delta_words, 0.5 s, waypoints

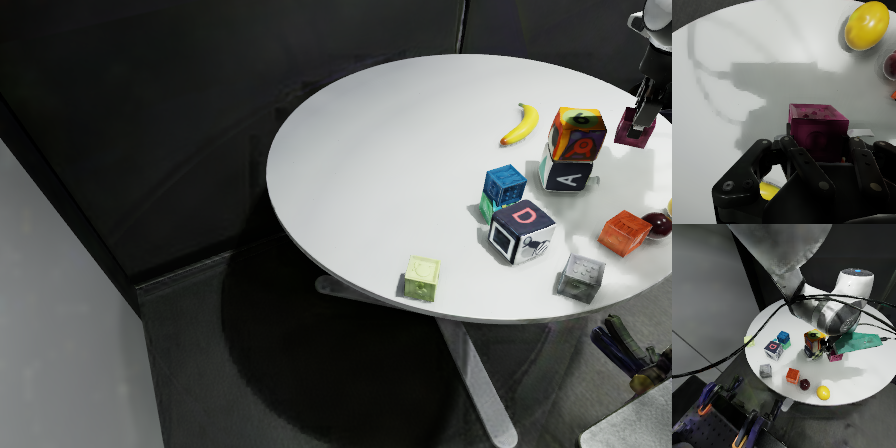R 550 529 737, 0 100 2, -48 2 -88, 49. Camera 655, -6 71 70, 100 9 0

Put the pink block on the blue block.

R left 51 up 95 near 43 tipnear 1 cw 1 close 41
